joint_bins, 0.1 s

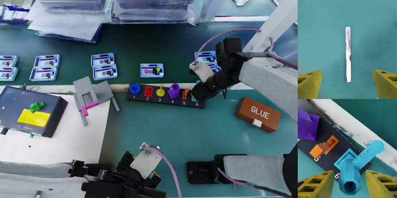R joints 0 86 52 -44 -9 -37, 287 -207 68, 21 16 -97, 60 -80 0, 43. L joints -102 65 35 -46 -23 -61, 23 19 70, 35 -28 -89, -62 -78 1, 69. Camera 22 2 590, 41 -1 -91, -2 -100 0

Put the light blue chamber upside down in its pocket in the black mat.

128 124 136 115 128 128 119 128 128 128 128 128 128 190
